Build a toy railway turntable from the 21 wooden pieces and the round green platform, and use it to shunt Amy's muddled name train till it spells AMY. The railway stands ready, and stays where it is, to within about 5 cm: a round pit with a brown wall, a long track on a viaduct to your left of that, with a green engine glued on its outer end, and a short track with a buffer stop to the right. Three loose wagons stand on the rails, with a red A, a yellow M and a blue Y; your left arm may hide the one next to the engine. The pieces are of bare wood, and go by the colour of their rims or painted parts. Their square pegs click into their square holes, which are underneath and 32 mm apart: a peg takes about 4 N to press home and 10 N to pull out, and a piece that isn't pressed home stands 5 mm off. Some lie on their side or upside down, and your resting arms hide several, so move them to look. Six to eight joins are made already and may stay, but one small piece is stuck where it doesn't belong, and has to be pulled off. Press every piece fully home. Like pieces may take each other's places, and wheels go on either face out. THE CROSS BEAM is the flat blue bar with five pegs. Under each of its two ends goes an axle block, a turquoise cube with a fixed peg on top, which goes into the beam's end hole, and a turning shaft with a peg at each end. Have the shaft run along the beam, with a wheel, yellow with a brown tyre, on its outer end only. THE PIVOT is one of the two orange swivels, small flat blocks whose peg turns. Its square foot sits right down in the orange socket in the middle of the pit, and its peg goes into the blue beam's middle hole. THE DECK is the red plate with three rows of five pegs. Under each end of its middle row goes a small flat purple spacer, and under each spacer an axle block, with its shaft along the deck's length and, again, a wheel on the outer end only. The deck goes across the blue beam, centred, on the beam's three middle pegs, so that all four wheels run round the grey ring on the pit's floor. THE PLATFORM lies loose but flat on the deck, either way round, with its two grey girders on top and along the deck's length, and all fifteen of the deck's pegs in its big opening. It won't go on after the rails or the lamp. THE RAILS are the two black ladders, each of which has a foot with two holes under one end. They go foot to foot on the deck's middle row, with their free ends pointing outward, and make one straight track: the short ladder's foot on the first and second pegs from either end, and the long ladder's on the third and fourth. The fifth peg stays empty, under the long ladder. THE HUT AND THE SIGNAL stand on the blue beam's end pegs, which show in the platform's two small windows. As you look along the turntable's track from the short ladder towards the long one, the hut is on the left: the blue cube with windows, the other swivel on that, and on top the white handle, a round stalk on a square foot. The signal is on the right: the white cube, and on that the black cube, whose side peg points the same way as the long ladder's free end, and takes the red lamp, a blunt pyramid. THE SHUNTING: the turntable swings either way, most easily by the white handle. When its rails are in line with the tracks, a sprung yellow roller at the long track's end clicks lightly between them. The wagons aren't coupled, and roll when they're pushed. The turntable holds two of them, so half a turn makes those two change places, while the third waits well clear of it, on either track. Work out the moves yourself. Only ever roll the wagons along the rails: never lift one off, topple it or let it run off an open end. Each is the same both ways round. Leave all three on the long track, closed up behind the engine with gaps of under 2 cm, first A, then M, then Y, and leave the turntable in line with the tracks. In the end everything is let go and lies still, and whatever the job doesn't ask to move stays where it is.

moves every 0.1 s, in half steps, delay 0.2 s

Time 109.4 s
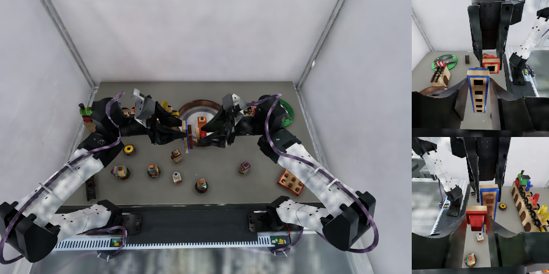C558 R495637334400498492492497600031 L487634341600494507507505400032

R504488520505512503490 L498516494490502507490
R503488518505510503490 L499512496492500507490
R501488510505508503490 L499508496495500504490
R501488504505504503490 L499504498
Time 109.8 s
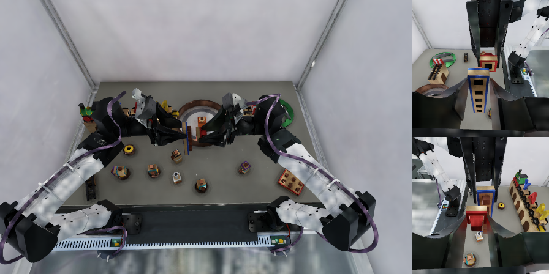C558 R495637336400498496496497600031 L487636340600497507507501400032

R500488500
R501490497
R501490496
R501492496
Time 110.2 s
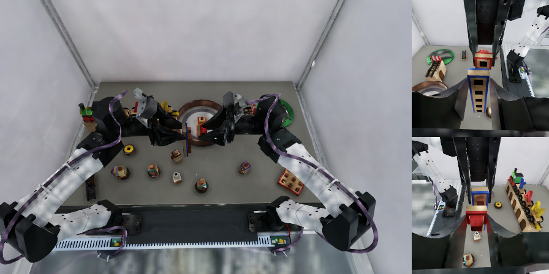C558 R495637337400498498498497600031 L486637340600498507507499400032

R501494496
hold
hold
hold
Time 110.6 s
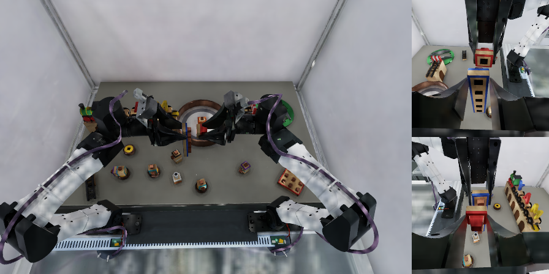C558 R495635337400497498498496600031 L486637340600498507507500400032

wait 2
R512514513494504495490
R527528527489508493490
R525568580476528478490
R517608622463542463490
R505652637454548447490
R504680641450552434490
